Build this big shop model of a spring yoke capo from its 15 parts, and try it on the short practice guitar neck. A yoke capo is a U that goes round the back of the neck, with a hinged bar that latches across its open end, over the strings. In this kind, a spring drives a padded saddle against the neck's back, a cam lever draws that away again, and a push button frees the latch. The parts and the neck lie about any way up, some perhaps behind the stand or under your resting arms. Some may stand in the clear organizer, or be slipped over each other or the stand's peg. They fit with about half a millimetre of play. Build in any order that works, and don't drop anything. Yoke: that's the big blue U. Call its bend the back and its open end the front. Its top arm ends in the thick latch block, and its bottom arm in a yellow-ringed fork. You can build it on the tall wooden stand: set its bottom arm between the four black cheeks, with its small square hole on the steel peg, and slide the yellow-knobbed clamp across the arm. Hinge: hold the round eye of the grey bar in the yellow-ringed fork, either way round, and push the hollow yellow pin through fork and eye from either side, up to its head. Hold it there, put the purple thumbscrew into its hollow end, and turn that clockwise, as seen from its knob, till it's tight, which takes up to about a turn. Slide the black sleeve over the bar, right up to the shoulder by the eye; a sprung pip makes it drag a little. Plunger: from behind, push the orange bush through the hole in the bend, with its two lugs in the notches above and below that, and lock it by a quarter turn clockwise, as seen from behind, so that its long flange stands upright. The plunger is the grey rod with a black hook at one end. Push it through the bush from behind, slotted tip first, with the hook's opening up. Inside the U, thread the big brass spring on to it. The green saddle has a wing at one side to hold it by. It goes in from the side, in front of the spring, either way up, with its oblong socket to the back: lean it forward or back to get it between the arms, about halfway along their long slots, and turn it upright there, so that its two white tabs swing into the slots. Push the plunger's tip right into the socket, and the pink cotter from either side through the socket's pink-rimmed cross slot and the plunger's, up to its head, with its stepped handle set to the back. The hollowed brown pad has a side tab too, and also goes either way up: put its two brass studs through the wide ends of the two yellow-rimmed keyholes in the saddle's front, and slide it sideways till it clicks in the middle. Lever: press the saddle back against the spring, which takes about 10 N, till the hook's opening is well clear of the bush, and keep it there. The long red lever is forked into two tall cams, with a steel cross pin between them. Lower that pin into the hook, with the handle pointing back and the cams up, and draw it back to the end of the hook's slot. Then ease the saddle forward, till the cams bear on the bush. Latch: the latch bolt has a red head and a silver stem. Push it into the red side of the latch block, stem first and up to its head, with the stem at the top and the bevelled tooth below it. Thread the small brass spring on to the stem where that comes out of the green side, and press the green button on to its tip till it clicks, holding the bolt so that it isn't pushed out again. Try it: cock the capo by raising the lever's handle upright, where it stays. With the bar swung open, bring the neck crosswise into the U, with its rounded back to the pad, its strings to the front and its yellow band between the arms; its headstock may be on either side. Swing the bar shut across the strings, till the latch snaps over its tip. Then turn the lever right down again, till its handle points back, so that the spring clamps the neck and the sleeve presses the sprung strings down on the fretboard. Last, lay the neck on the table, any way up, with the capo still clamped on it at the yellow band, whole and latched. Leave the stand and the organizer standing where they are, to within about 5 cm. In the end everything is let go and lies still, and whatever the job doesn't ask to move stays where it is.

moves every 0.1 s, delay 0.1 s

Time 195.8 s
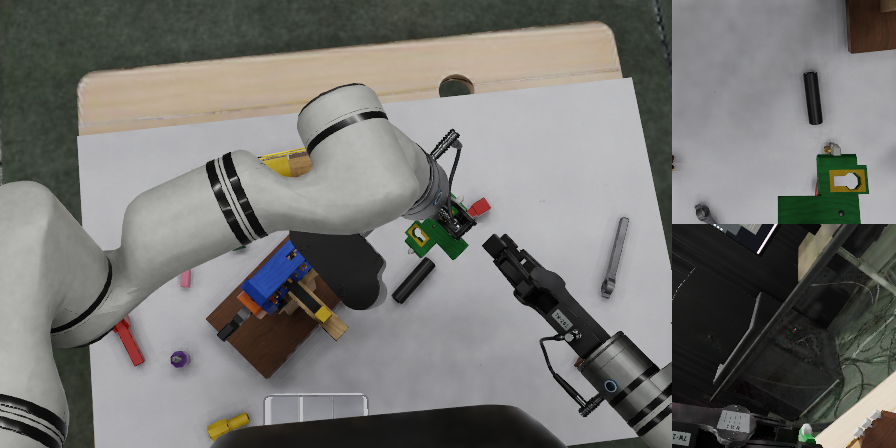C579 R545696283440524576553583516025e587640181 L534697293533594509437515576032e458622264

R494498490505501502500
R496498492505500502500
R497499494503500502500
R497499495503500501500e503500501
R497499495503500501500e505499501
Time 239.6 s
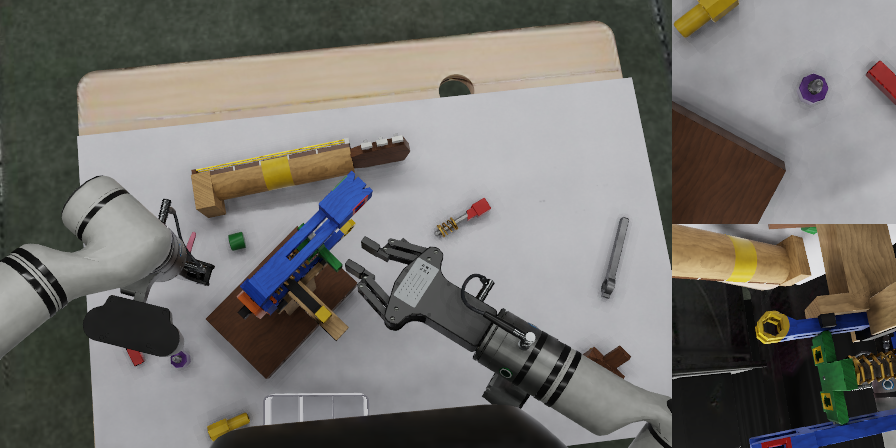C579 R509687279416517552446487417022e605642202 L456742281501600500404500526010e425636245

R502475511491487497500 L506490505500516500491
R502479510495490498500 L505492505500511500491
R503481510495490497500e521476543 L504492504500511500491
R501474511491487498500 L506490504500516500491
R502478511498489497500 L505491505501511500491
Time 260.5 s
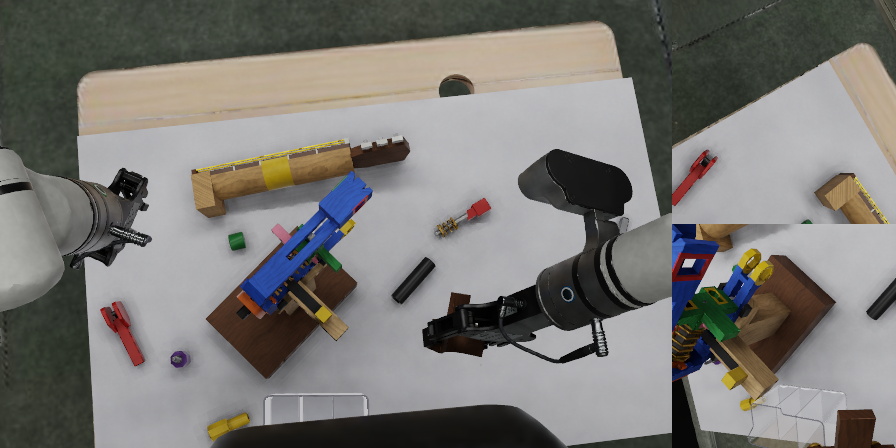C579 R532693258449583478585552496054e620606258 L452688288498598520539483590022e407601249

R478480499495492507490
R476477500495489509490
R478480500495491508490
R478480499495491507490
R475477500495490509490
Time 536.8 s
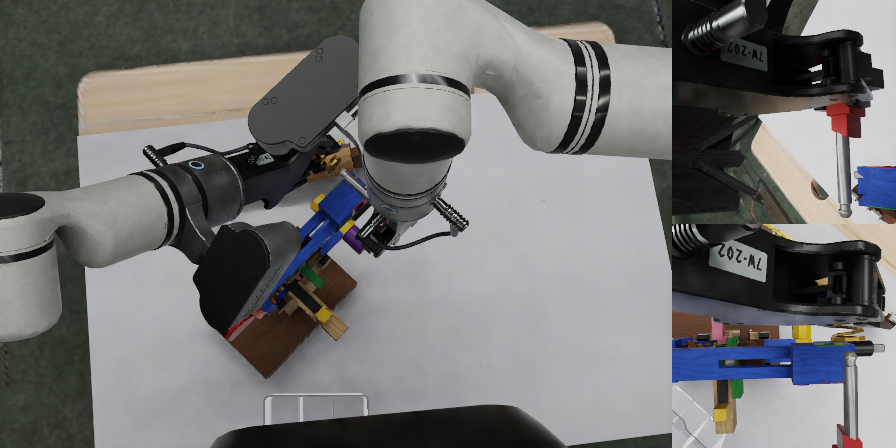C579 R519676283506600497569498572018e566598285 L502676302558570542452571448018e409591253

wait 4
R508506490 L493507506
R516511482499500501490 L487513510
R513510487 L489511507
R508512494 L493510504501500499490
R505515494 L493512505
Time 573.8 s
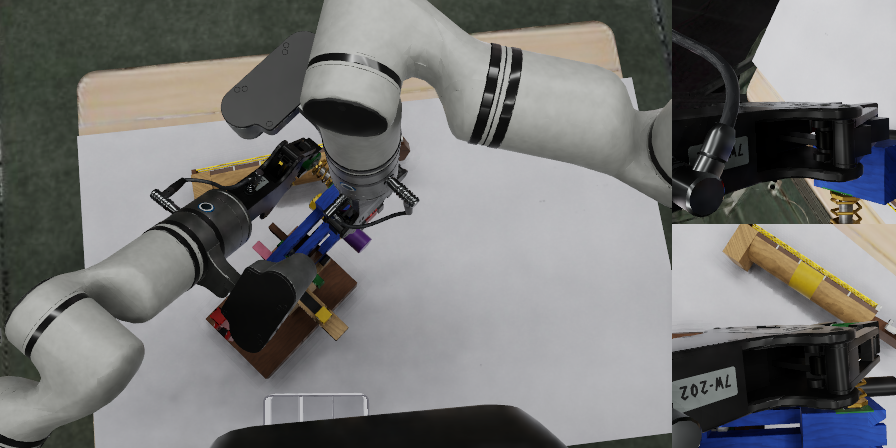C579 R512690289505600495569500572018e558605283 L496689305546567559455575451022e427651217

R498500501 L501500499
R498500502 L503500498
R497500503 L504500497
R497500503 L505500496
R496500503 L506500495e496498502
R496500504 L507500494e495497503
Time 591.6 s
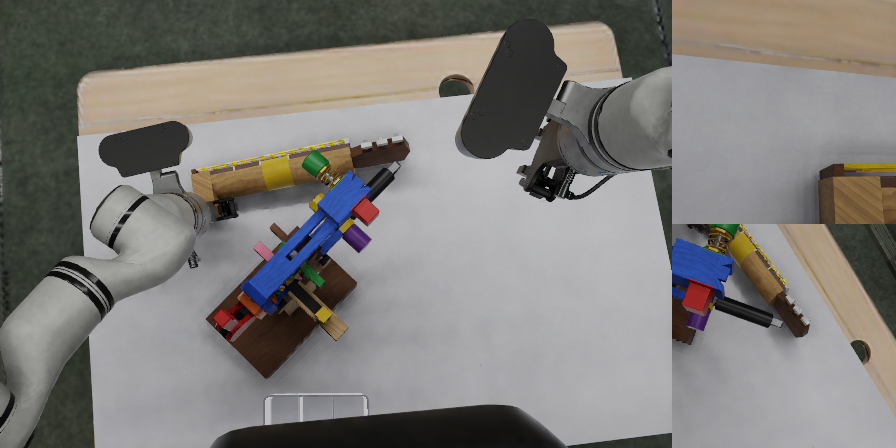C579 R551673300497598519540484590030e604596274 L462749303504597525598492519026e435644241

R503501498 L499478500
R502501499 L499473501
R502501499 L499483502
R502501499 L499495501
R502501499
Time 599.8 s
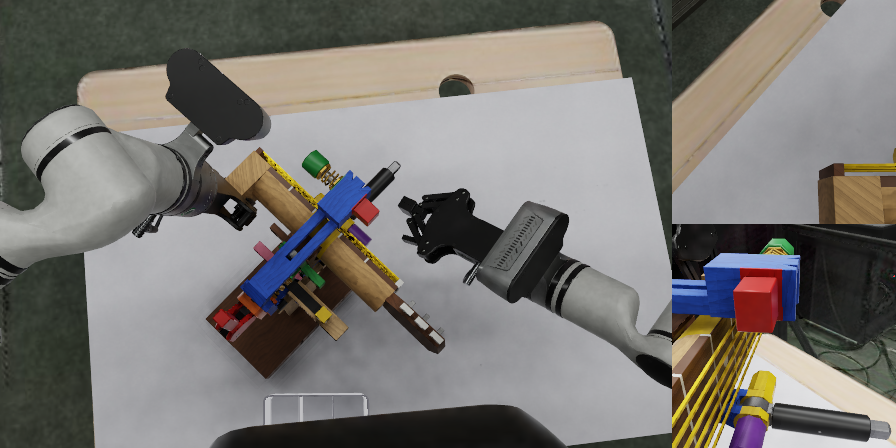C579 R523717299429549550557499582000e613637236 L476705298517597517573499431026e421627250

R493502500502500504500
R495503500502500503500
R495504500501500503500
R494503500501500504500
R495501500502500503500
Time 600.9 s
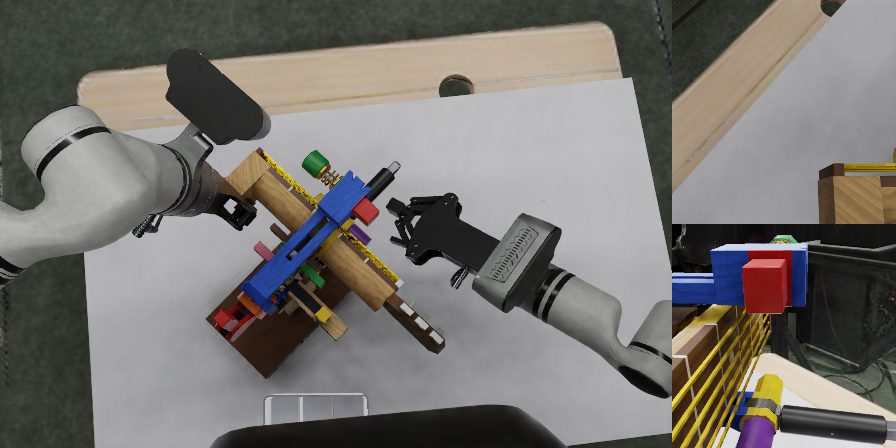C579 R519720299426541553558500582000e607642237 L476705298517597517573499431026e421627250

R483505510
R485503510
R491497507
R496491505
R501486504
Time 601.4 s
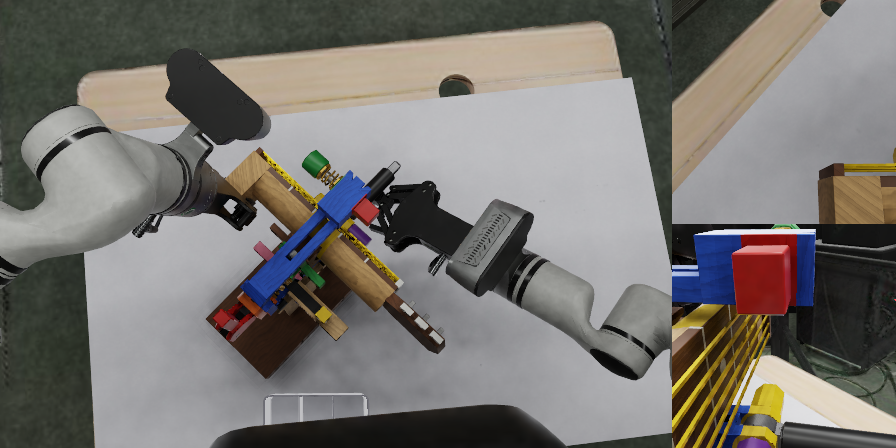C579 R513721303425541552557500582000e602645240 L476705298517597517573499431026e421627250

R504483504
R503482503502500504500
R502485502505500507500
R499485499507500510500e492508492
R495483498508500512500e485513491
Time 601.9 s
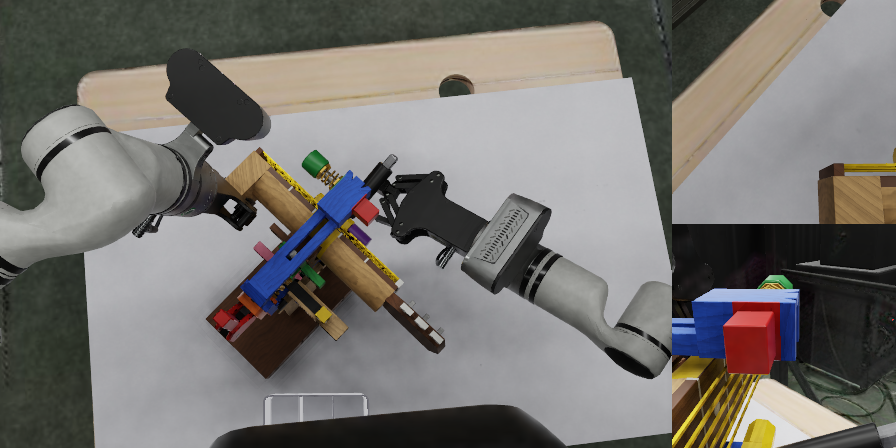C579 R514714304423533554558500582000e605643239 L476705298517597517573499431026e421627250

R493484495506499508500
R492482494503500505500
R492483492501497502500
R494487492500494501500
R494490493500489500500
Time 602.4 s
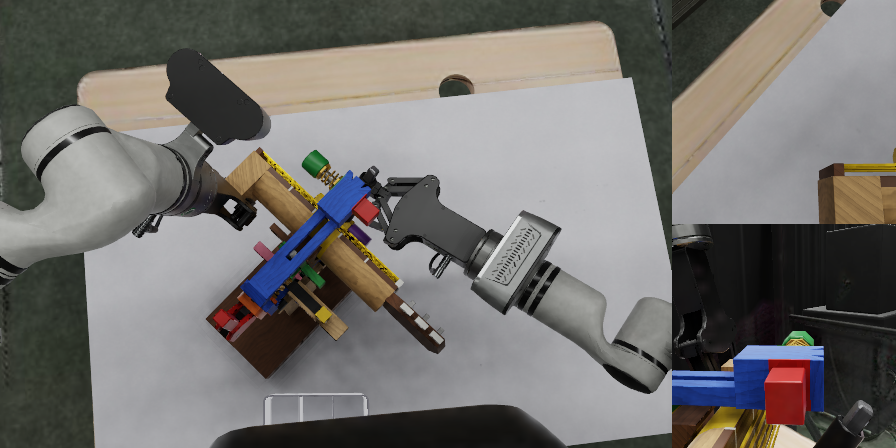C579 R511705301418521554555500583000e604645237 L476705298517597517573499431026e421627250

R493490492501485500500
R494491495502488499500
R494493494501493499500e502495507
R493494493500497500500e502500496
R495497494
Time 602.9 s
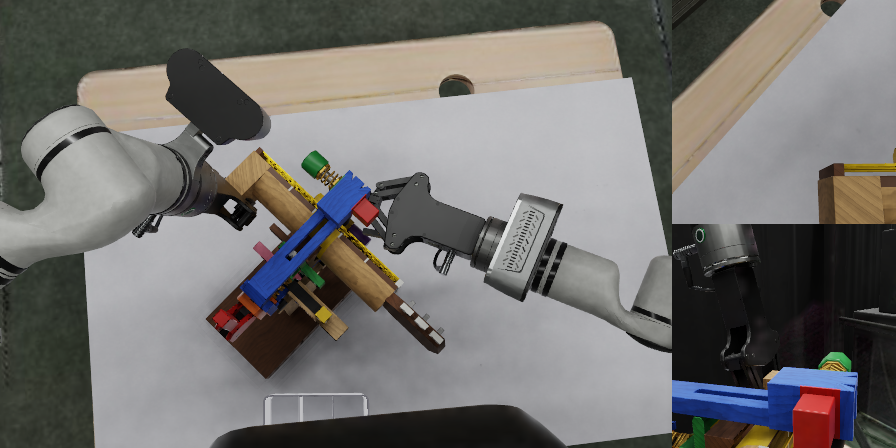C579 R508702298411522539540500592000e606640245 L476705298517597517573499431026e421627250

R495497494
R494497492
R493497492
R493498492
R492498491
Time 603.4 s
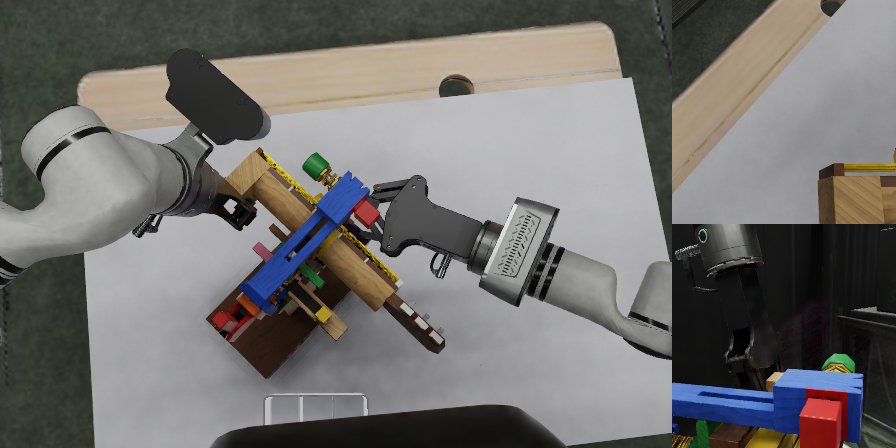C579 R507701297411522540541500591000e607640243 L476705298517597517573499431026e421627250

R491498490
R492498490
R495498495
R496499496
R497499496
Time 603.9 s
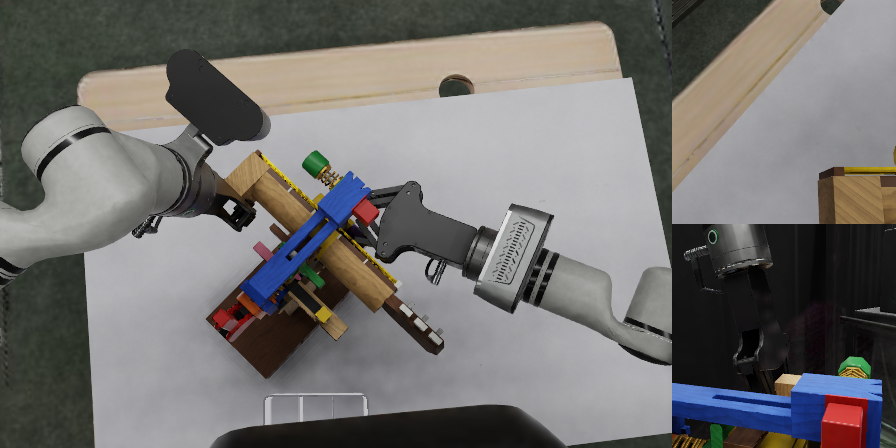C579 R505701296411522540541500591000e607640243 L476705297517597517573499431026e421627250

R497499496
R496499496
R496499496
R497499496
R497499496
R497498496
R497499496
R497499496
R497499496
R505498500
R513497503
R520495501
R523494496500499500500 L498500499
R521486490497496500500 L498500498
R519478487495493500500 L499500499
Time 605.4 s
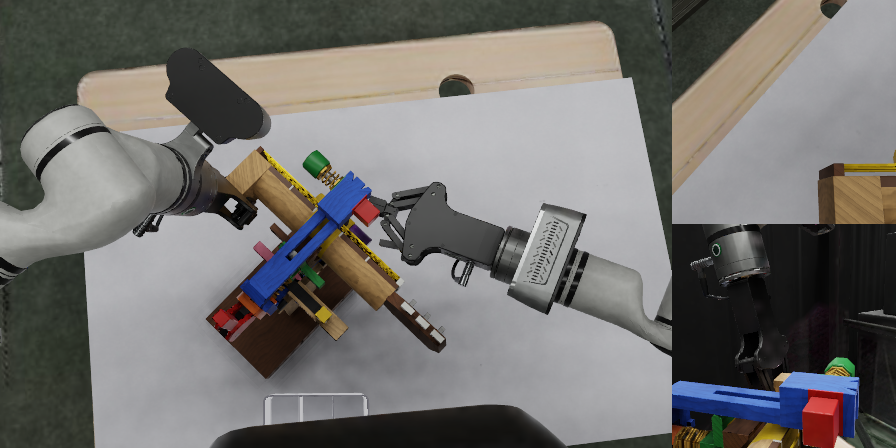C579 R513698293409521537538502593000e611636244 L477705298518597517573499432026e421627250

R512471486494489498500e522466511
R506470483493486497500e518463515 L499501499
R499472481494486495500
R496476479493486494500
R491480479494486492500
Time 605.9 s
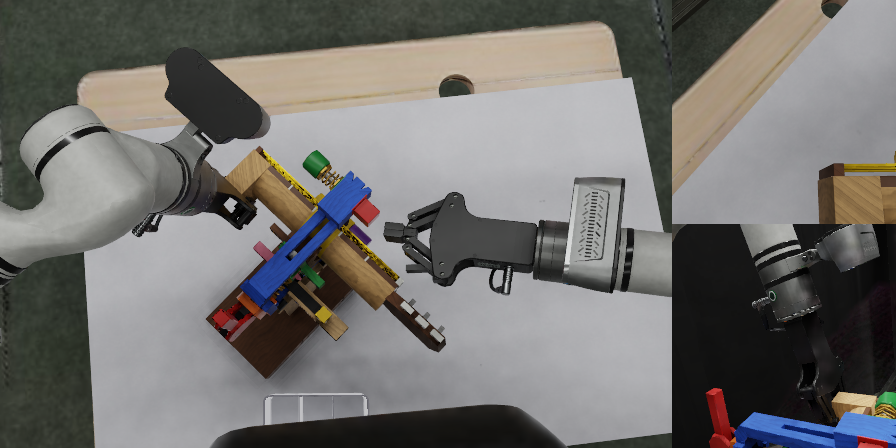C579 R515684283405528512517516597000e619619251 L476705298518597517573499432026e421627250

R487484480495487490500
R480488480495489489500e490473524
R476493482496490488500e484477525
R485497490500493493500
R481501495500495494500
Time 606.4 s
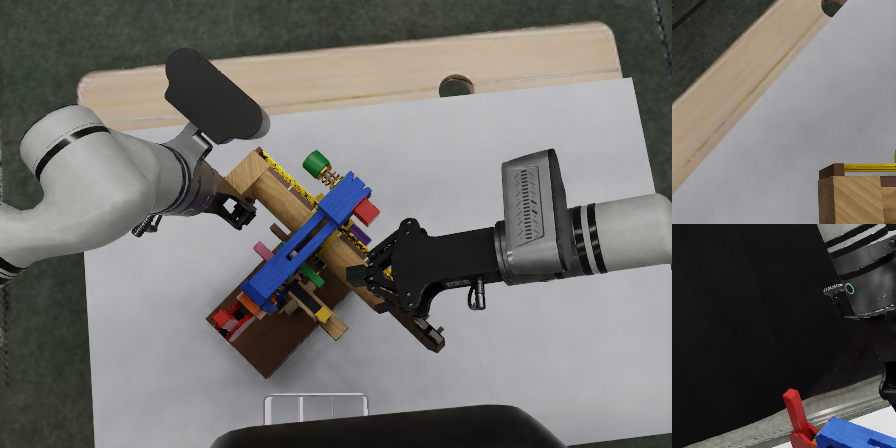C579 R505678271411544489501526597000e614603265 L476705298517597517573499432026e421627250

R475506493498497491500
R470501490500495492500
R476503495500497494500
R480503499501499496500e483502511
R484503499e488505507
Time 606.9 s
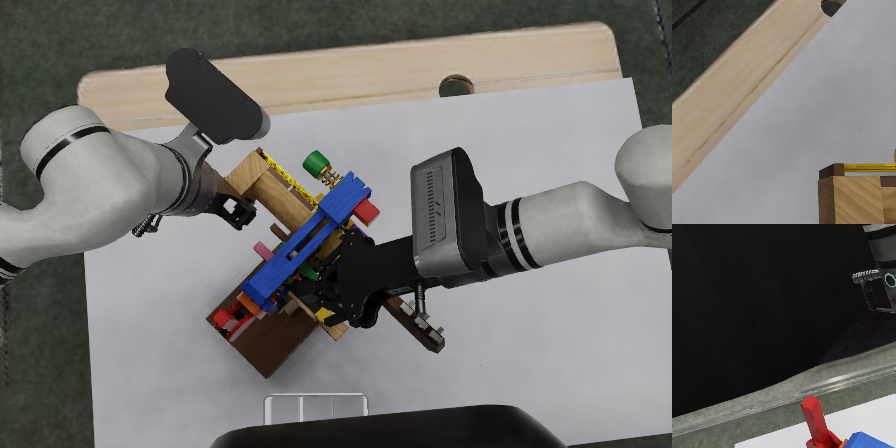C579 R494680268418555483499528596000e602598276 L476705298517597517573499432026e421627250

R487502499502498499500
R490503500
R491502501500499498500
R493502501
R493500502e496503502
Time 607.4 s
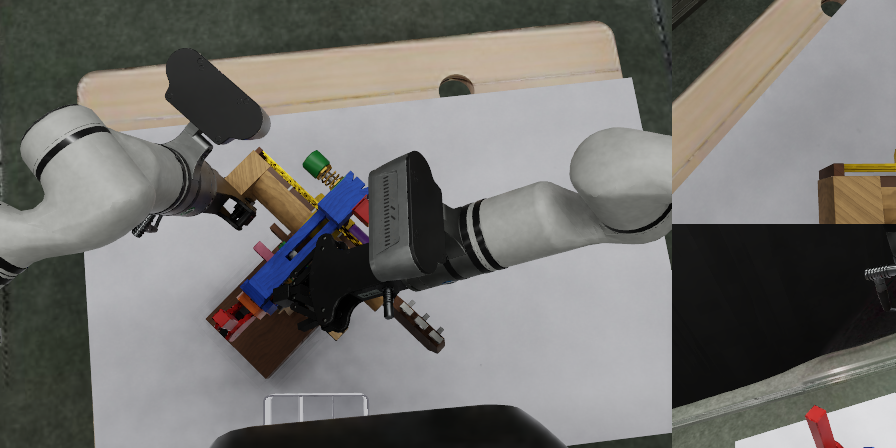C579 R489682267420558481498528596000e596598279 L476705298517597517573499432026e421627250

R494501501e497504501
R493501501501500499500
R495501501
R497500501
hold
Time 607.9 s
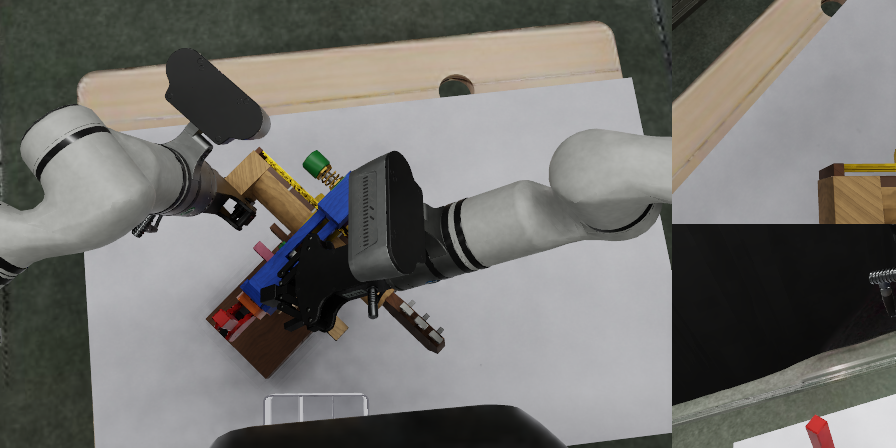C579 R486683267421559481498528596000e593599280 L476705298517597517573499432026e421627250

R499499502
R499499502
R500499502
R500500502
R500500502
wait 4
L501500501
L502499503500499502490
L503498504
L504498505500500502490
L503499504
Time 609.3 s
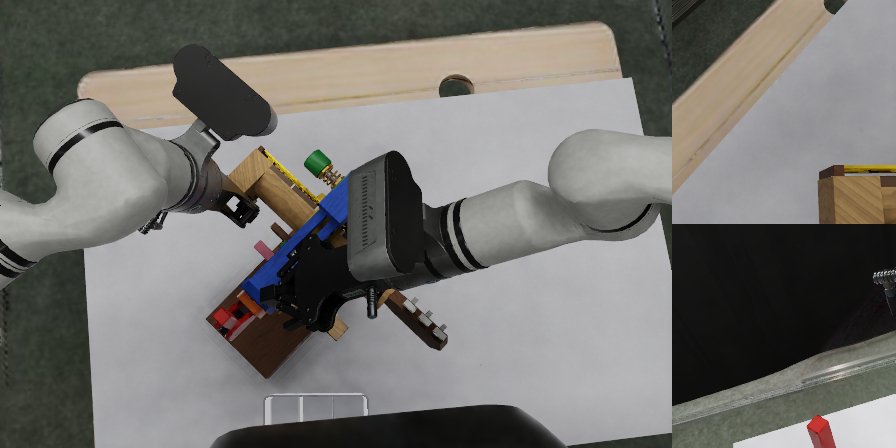C579 R486683267421559482498528596000e593599280 L477705298515598516573500432026e423627252

L502499503
L501499502
L502499502
L501499502
L501499502
L501499502
L501499502
L501499502
L501499502
L501499502
L501499502
R493504499
R485509497
R482510493
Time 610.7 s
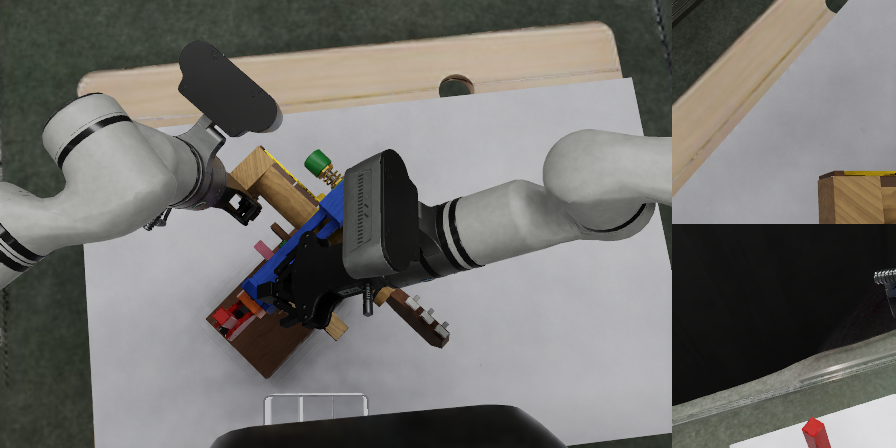C579 R484684268421559482499528596000e591600281 L477704299514598516573501432026e424627253

R484510492
R487507491
R489504490
R489500487
R488499484
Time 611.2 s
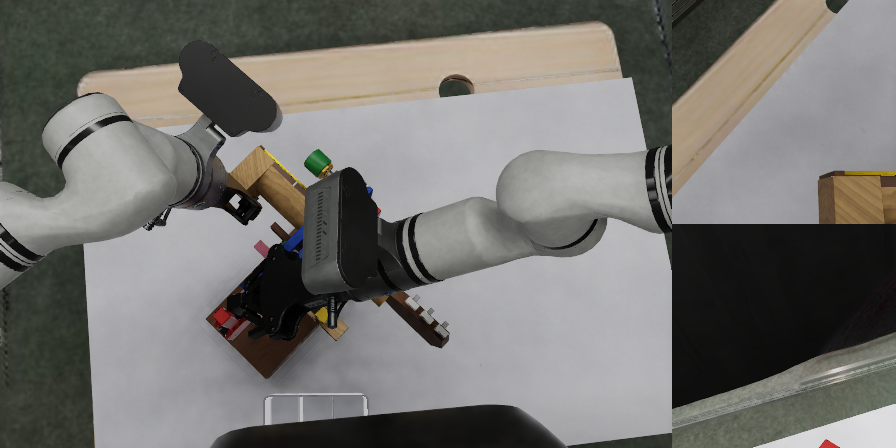C579 R477687265421559483499527596000e585604282 L477704299514598516573501432026e424627253

R487500482
R486500480
R487503481
R488505481
R490508483
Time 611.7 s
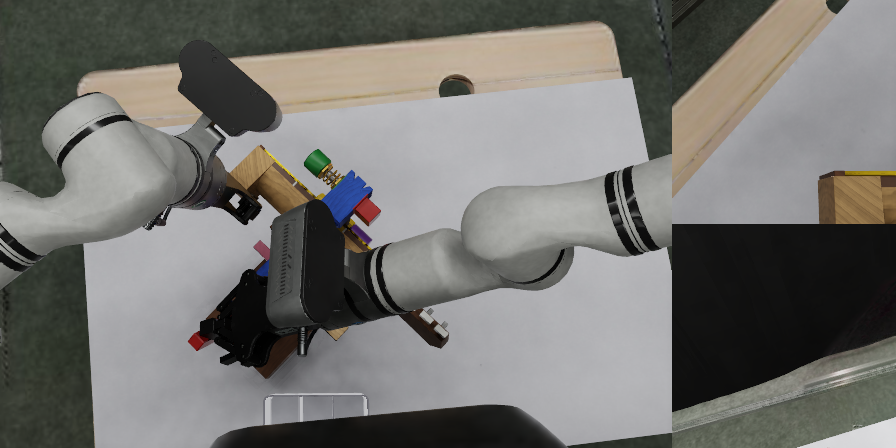C579 R471688258421559483499527596000e579607283 L477704299514598516573501432026e424627253

R492508487
R495508491
R497505494
R498505495
R498506497
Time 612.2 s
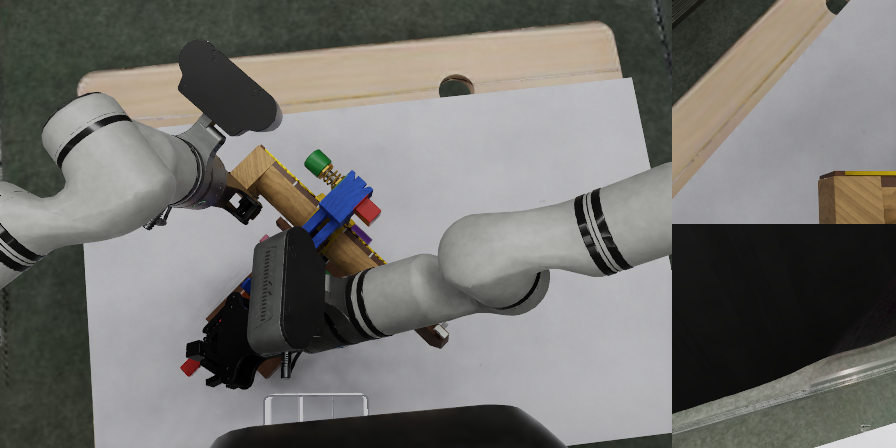C579 R467691254421559482499528596000e575611282 L477704299514598517573501432026e424627253

R498506496
R499506495
R499506495
R498506496
R499504497
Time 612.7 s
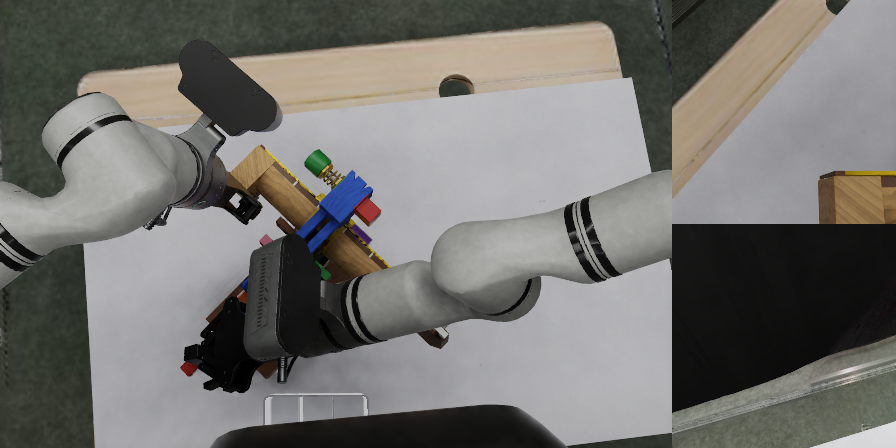C579 R467694253421559482499528596000e574614282 L477704299514598517573501432026e424627253

R500502497
R500501498
R500500498
R501500498
R501501498
R500501498
R500500498
R500500498
R500500498
R501500498
R501500498
R500501498
R500501498
R500500497
R501500497
R501500497
R500500498
R500500498
R501501498
R501501498
R500500498
R500500498
R500500498
R500500498
R501500498 L499500498
R501501498 L498501497
L498501497
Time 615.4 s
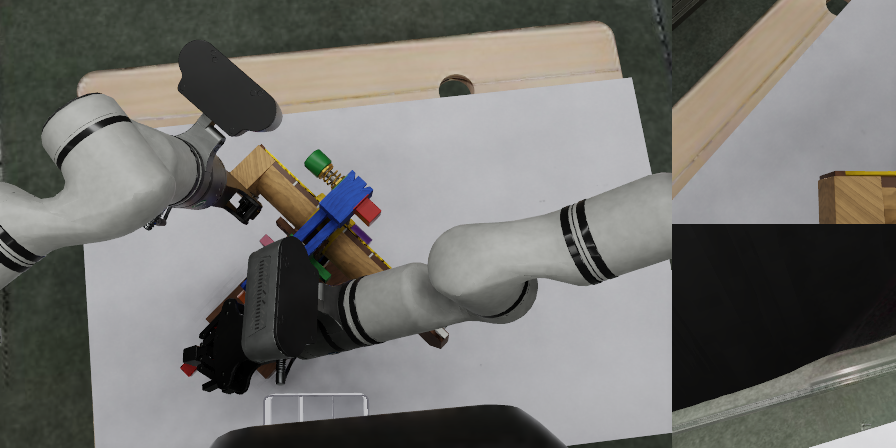C579 R466694253421559482499528596000e574614281 L477704299514598517573501432026e424627253

L498501497
L498501497
L498501497
L498502497
L498502497
L498501498
L498501498
L498501498
L498501498
L498501497
L499501498
L499501498
R507491502 L499501498
R514483504 L499501498
R517483508498503498500 L499501498
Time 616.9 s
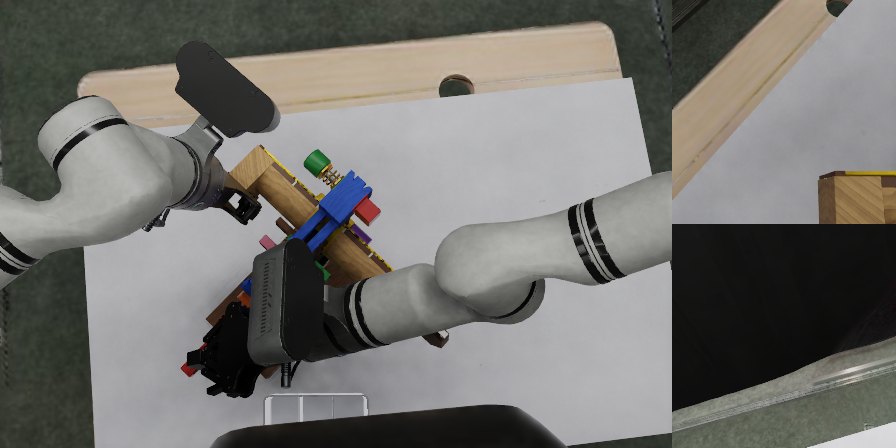C579 R468692252421558481498528596000e575613282 L477704299515597517574501432026e423627252

R518486509496505497500 L499501498
R515491509493508496500 L499501498
R511494509490511494500 L499501498
R508496507489512493500
R507496506488512493500
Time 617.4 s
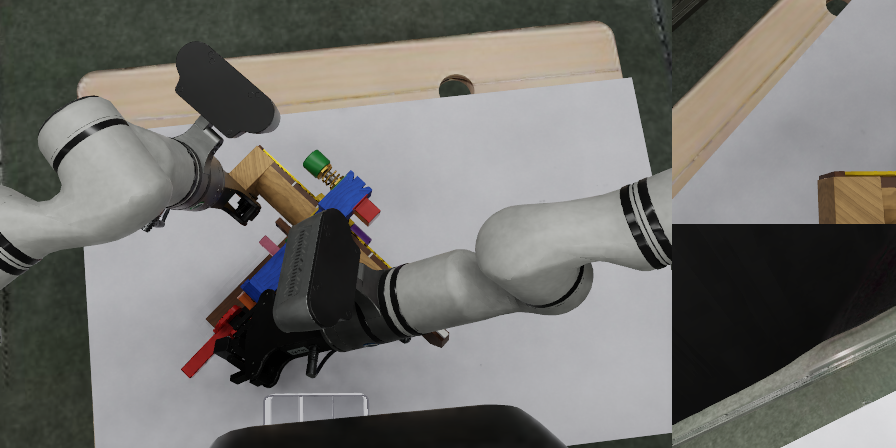C579 R476687255423562483513540591000e580603283 L477704299515597517574501432026e423627252

R506497506488513493500
R506497507488513493500
R506497506488513493500
R505497506489514493500
R505497505489514494500
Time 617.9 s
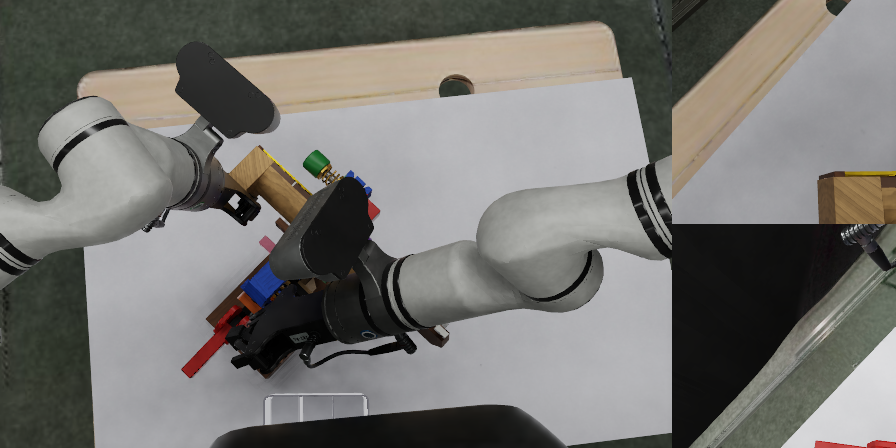C579 R479685257428568486539556573000e578595284 L477704299514597517574501432026e423627252

R505497506489514494500
R505498506489514494500
R504498505489514494500e500494500
R504497505489515494500e502496500
R505498505488516493500
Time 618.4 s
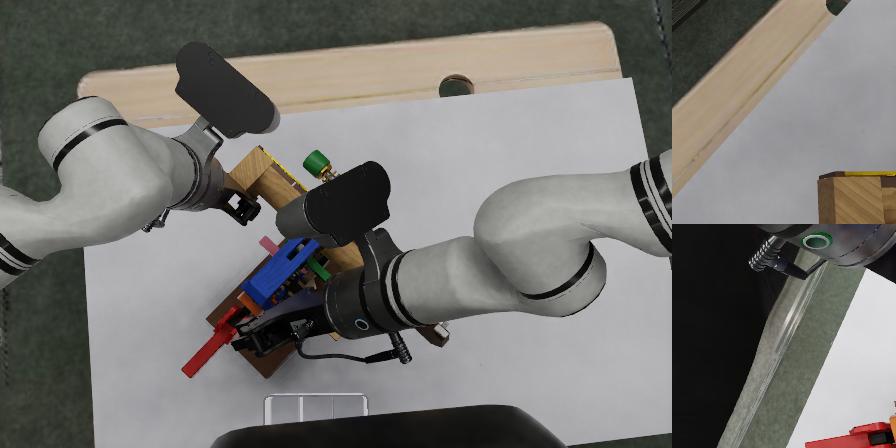C579 R481684259433573489561563547000e577591285 L477704299514597517574501432026e423627252

R505498505490515494500
R504498506490515494500e504501500
R505499505490516494500
R506500505489517494500
R505499503490515495500
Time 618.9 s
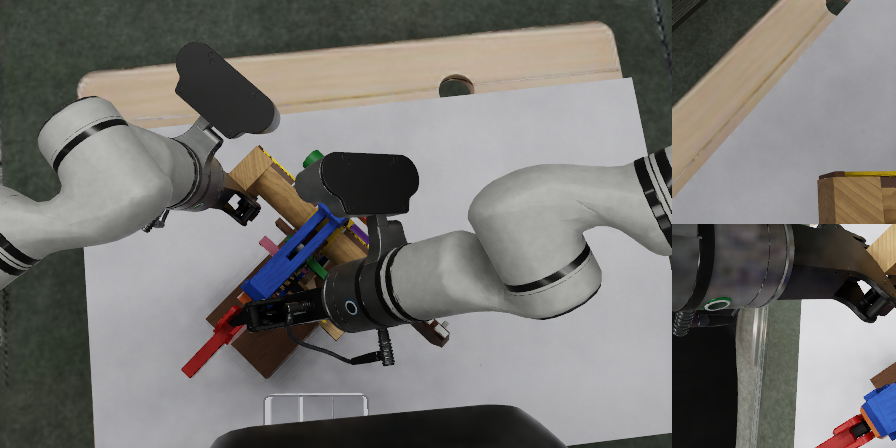C579 R483684262438578493577562514000e578590284 L477704299514597517574501432026e423627252

R504498504490516495500
R504498504491516495500e505511500
R504499504491516495500e505514500
R505501502490516494500
R505500503491516495500
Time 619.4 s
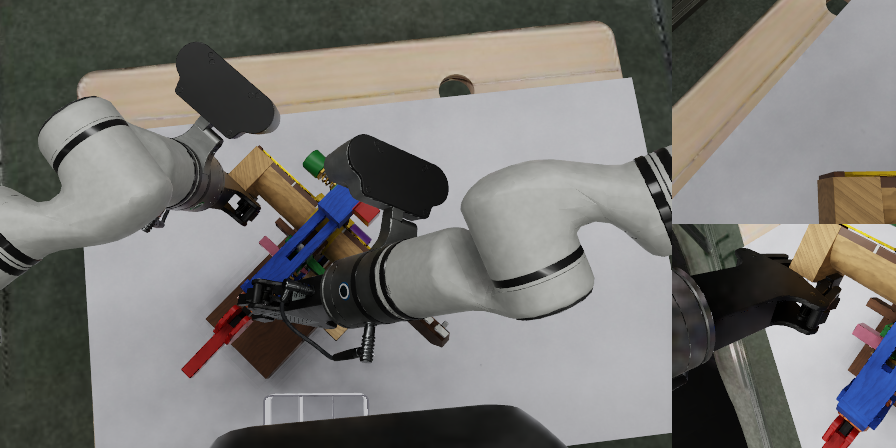C579 R485683264444583496582554480000e578593284 L477704299514597517574501432026e423627252

R503499504492516496500
R504500503492516495500
R503499503492516495500
R502499504493516496500
R503500504493517496500e495506500
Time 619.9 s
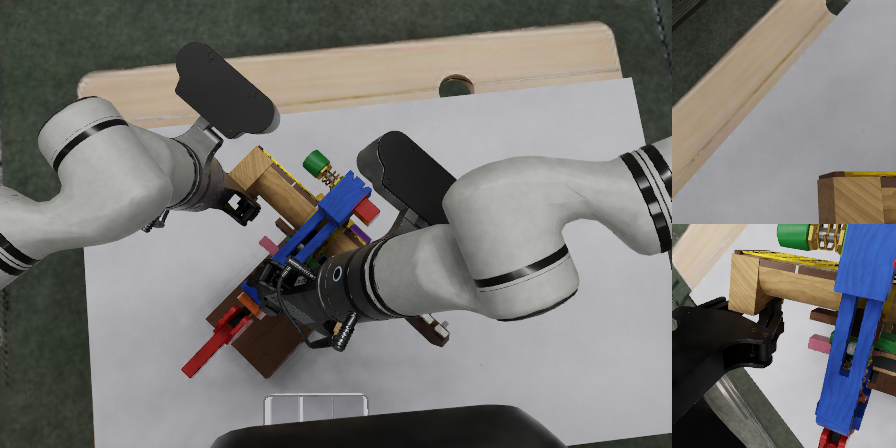C579 R487683266450587499574542447000e576594285 L477704299514597517574501432026e423627252

R503500504493517496500
R503500503493517496500
R503500503493517496500
R502499504493517496500
R502500504494517496500
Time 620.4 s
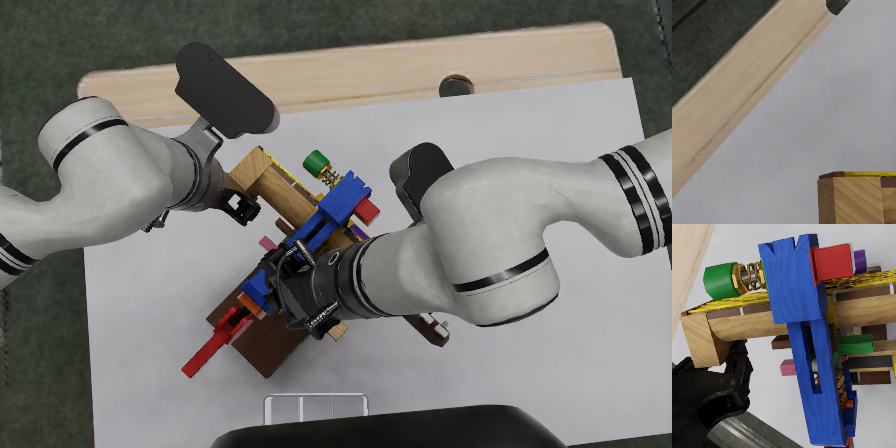C579 R489683268457590502555528421000e573595285 L477704299514597517574501432026e423627252

R501500503494517496500
R502500503494517496500
R502500503495517497500
R502500503495517497500
R501500504495517497500
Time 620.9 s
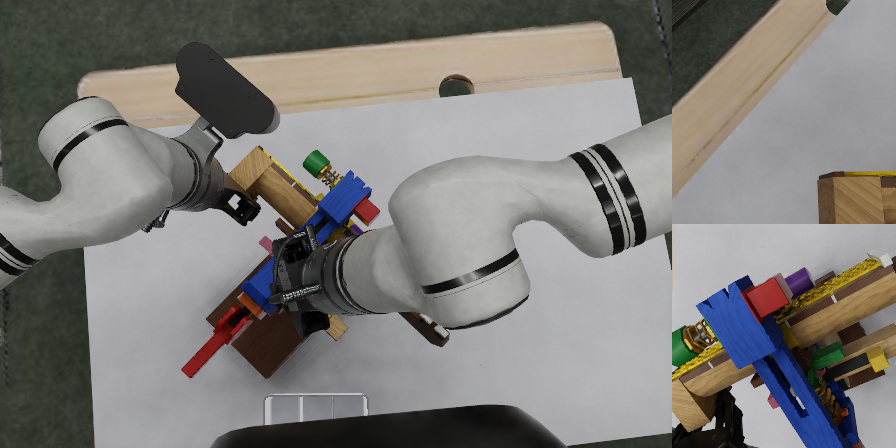C579 R490683270464593505527516405000e569595285 L477704299514597517574501432026e423627252

R501500503496518497500e491506499
R501500502496518497500e490507499
R501501503496517497500
R501501504496518497500
R501500502496518498500
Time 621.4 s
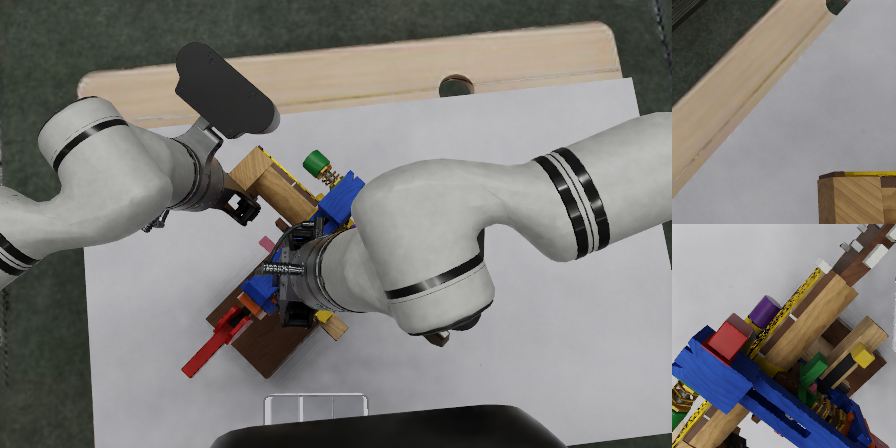C579 R490683272471595509493507400000e564597285 L477704299514597517574501432026e423627252

R501500502497518498500
R501501503497518498500
R500501503497517498500
R500501503497518498500
R499501502498518498500
